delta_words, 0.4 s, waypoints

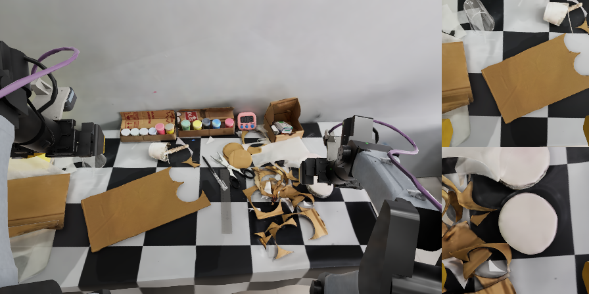R 280 621 434, 1 89 45, 100 2 -7, 93. L -297 420 364, -2 88 47, 100 0 5, 93. Camera 723, 0 75 66, 100 0 0

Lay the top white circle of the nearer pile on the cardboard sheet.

R right 19 down 71 away 33 tipaway 2 cw 3 tipright 1
